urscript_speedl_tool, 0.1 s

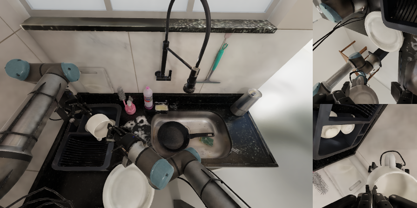R -201 494 216, -75 23 63, -60 -64 -48, 4. L -329 508 244, 67 37 -64, 25 70 67, 75. Camera 866, 1 82 57, 100 -1 0

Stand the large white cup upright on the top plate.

speedl(in_tool([0.018, -0.010, -0.039, 0.35, 0.64, -0.17]), a=5) # right
rq_move(255) # right
speedl(in_tool([0.012, 0.017, -0.037, -0.58, 0.29, -0.33]), a=5) # left
rq_move(37) # left
